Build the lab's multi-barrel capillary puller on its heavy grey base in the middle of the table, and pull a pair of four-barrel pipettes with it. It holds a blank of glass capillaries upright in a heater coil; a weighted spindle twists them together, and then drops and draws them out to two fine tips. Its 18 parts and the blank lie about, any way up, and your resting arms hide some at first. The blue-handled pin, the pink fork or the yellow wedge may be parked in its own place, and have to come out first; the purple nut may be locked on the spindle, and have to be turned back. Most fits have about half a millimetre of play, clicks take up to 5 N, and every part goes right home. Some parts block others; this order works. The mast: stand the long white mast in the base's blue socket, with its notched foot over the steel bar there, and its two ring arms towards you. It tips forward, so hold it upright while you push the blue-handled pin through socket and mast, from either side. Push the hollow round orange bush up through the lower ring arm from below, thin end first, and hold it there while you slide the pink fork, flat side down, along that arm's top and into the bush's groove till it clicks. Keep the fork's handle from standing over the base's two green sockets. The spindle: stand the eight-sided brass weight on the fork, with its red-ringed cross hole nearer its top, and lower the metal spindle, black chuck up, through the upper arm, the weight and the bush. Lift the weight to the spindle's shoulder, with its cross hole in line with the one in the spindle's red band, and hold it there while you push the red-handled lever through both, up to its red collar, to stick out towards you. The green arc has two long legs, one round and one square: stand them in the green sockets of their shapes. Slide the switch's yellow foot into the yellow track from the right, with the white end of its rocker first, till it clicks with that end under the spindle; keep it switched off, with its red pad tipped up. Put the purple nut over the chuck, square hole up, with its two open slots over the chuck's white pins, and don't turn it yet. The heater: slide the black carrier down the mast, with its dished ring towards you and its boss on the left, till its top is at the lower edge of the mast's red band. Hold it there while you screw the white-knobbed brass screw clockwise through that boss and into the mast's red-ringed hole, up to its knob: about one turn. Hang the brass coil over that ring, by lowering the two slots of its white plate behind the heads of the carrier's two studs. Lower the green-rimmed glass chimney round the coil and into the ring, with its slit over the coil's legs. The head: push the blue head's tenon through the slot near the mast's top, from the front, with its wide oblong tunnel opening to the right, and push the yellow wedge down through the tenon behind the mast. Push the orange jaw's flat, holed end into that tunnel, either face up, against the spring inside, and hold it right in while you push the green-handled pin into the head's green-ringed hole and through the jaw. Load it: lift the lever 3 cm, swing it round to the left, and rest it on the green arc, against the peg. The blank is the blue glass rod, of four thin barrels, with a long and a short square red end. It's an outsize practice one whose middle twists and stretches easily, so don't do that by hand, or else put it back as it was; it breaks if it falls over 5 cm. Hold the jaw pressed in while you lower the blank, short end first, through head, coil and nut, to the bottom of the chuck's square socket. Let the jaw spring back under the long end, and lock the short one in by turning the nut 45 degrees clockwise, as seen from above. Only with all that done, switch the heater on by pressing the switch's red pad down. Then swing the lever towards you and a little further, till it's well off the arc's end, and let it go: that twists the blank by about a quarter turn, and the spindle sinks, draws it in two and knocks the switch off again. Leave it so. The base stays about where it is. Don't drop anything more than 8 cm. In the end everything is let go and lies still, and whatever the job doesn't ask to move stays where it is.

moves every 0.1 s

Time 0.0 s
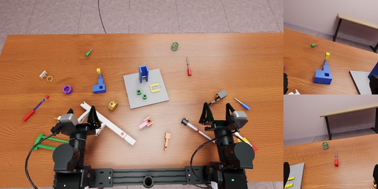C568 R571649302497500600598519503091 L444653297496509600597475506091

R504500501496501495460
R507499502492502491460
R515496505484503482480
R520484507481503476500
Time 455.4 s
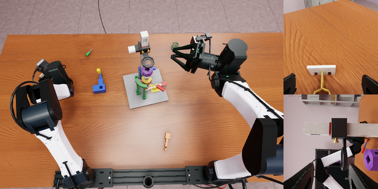C568 R527624339404501528502600502039 L377689355422538550554502584074

L477516503501495502500
L474521501500494502500
L480513499500495502500
L487504498501496502500
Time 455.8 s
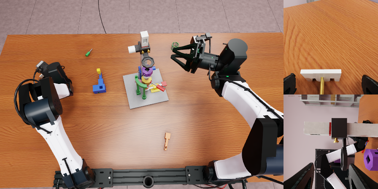C568 R527624339404501528502600502039 L373696357420538547552503585074

L492497497501497502500
L492495497502497501500
L493496496501497501500
L493496496501497501500
L493496496501497501500
L493496496501497501500
L493496496501497501500
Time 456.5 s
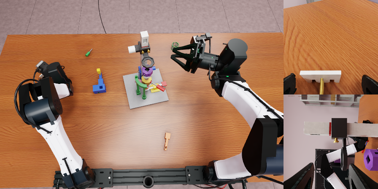C568 R527624339404501528502600502039 L372696357420537547552503585074

L493496496501497501500
L494497497
L497497499
L499498500
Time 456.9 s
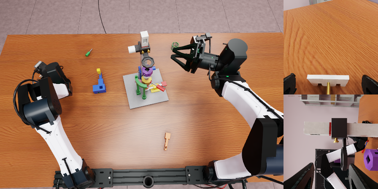C568 R527624339404501528502600502039 L371696356419537546550503586074

hold
hold
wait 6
L500499501501500500460
L500499501501500500460
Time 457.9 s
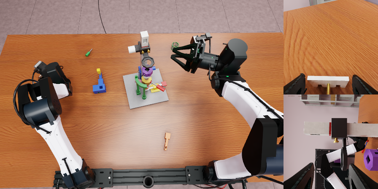C568 R527624339404501528502600502039 L370695356419536546550503587046

L500500500500500500460
L501500500500500500461
L500500500500500500462
L501500500500500500462
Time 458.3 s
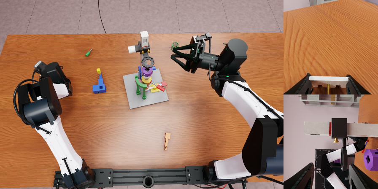C568 R527624339404501528502600502039 L370695356419536546550503587039

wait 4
L501489500
L501478500
L505464505501501500490
L510449510503502500490
L524440523506504500490
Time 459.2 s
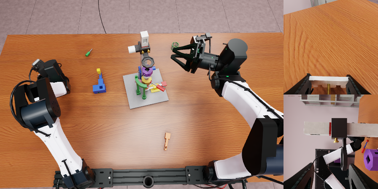C568 R527624339404501528502600502039 L371690356419540544550506586039

L538436535509506500490
L557434544511509498490
L567434544511510497490
L570430539511510497490
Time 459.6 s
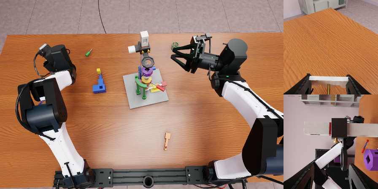C568 R527624339404501528502600502039 L388675369425540553558501581039

L571425534512509496490
L573423526512509496490
L575422520513508495490
L576423511512508495490
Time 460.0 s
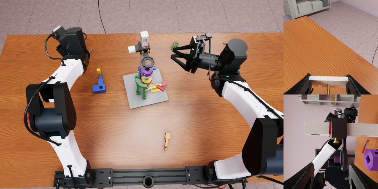C568 R527624339404501528502600502039 L412656378433539563567494574039

L576423506512508494490
L575423498512508494490
L573422492512508493490
L571423484511508493490
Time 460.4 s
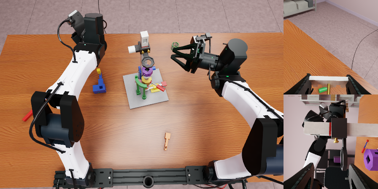C568 R527624339404501528502600502039 L437638378443539572574487566039

L568424479511508493490
L563427473511508493490
L559431469510508492490
L552436465509508492490
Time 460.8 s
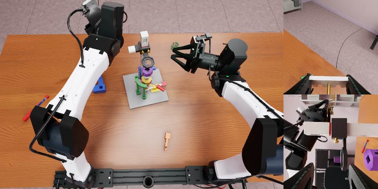C568 R527624339404501528502600502039 L458619372453537580580480557039

L547439464509507492490
L544441459508507492490
L543441455508507492490
L542437445508509491490
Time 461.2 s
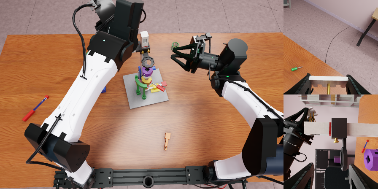C568 R527624339404501528502600502039 L473604360462537585583473548039

L541434438509509490490
L537443439506510492490
L534455445504510494490
L532490470497510503490
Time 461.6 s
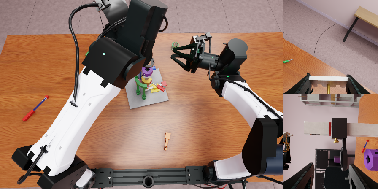C568 R527624339404501528502600502039 L486589343475535590587467537039

L535519491491510510490
L532537503488510514490
L534545508486510516490
L530543505486510516490
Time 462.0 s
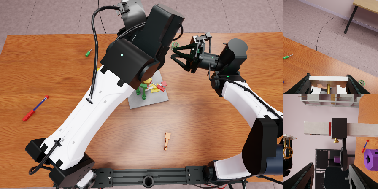C568 R527624339404501528502600502039 L495597343477542588593481533039

L528539503487510515490
L525532501490510512490
L523528500492509510490
L518528498494507507490
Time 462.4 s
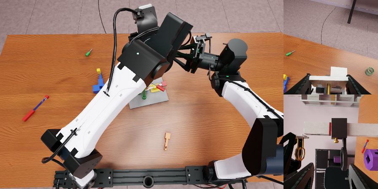C568 R527624339404501528502600502039 L500606345478547586596494528039

L514533498494506506490
L510537497494505505490
L507533496496504504490
L504520494497503503490
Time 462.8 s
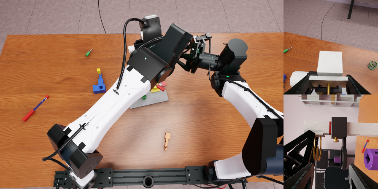C568 R527624339404501528502600502039 L503617346478549584597499526039

L502507492498503502490
L501498492
L501498492
L501498492
L501498492
L501498492
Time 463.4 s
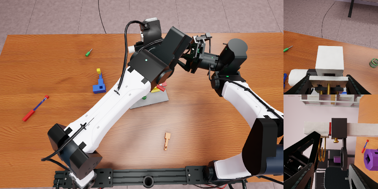C568 R527624339404501528502600502039 L503618346478550584597500525039

L501498493
L502498495
L502500497
L502501498
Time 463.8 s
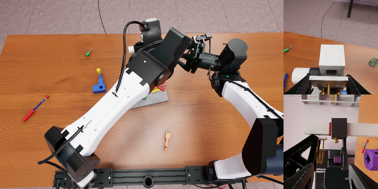C568 R527624339404501528502600502039 L503617345479550584597500524039

L502502498
L502501499
L502501499
L502501499
L502501499
L502501499
L502501499
L502501499
L502501499
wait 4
L501502498
L502503497501500500490
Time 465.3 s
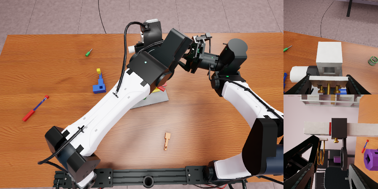C568 R527624339404501528502600502039 L504618344480550584597500523039

L501505498
L499505499
L497504500
L496504500
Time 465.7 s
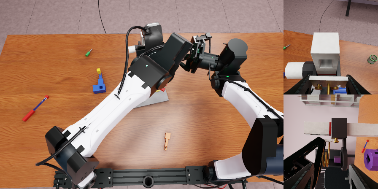C568 R527624339404501528502600502039 L504621344481550585597500523039

L495502502501498501490
L493500503501497501490
L493500504501497501490
L493500505502497501490
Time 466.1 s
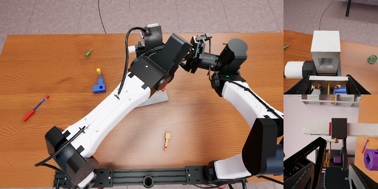C568 R527624339404501528502600502039 L504621344481549585597499523039

L494502504501497501490
L494505503500497502490
L495507502
L495510502499498502490
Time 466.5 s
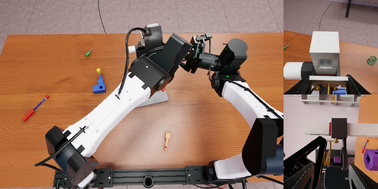C568 R527624339404501528502600502039 L504621344480549585597499523039

L495511502
L496512501
L498514500
L499513501
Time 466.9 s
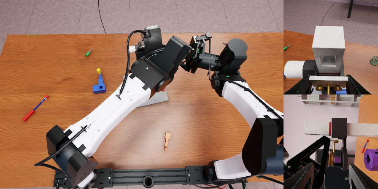C568 R527624339404501528502600502039 L504623344478548585597500524039

L500513501497501500490
L501513500
L501513500497501500490
L501513500497502500490
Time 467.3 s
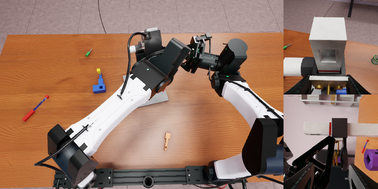C568 R527624339404501528502600502039 L504625344478548585597501524039

L502514500496502500490
L502515500495502500490
L501512500496501500490
L501509500497501500490
L500506500
L499503500498500500490
L499500501499500499490
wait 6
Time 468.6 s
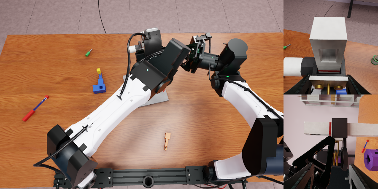C568 R527624339404501528502600502039 L504625344479548585597500524039

hold
hold
hold
hold
